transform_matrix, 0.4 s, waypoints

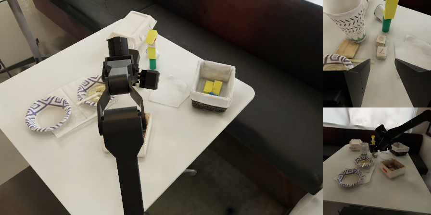R 541 -149 84, 57 -36 -74, -53 -85 0, 46. Camera -118 -2 737, 59 -22 -77, -34 -94 0
matrix: 0.629 -0.527 0.571 0.541 -0.387 -0.850 -0.359 -0.149 0.675 0.005 -0.738 0.084; gripper: 0.046

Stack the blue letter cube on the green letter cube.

matrix: 0.624 -0.522 0.581 0.579 -0.379 -0.853 -0.359 -0.178 0.683 0.004 -0.730 0.022; gripper: 0.047
